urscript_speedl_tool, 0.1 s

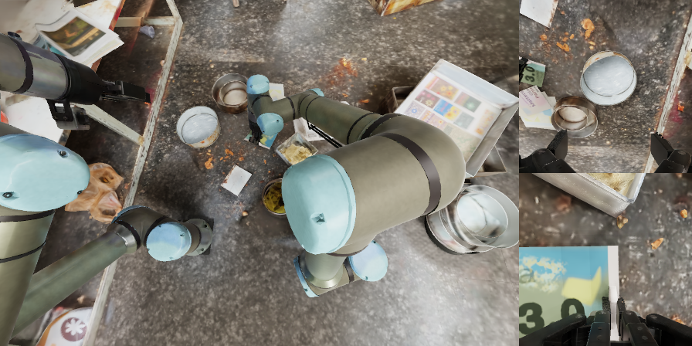R -51 747 381, -7 98 -17, -42 -18 -89, 9. L -358 355 319, 4 88 48, -100 1 8, 88. Camera 783, -5 96 28, 100 5 0

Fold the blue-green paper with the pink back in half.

speedl(in_tool([0.003, 0.045, -0.039, -0.40, 0.02, 0.00]), a=5) # right
rq_move(254) # right
speedl(in_tool([0.000, 0.000, 0.000, 0.00, 0.00, 0.00]), a=5) # left
rq_move(0) # left
